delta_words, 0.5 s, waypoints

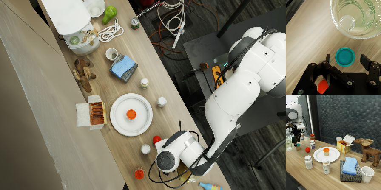R 142 1259 -130, 19 98 -9, -40 -1 -92, 72. Camera 1321, 0 99 14, 100 0 0

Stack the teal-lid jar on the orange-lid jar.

R left 1 down 12 away 2 ccw 1 open 1
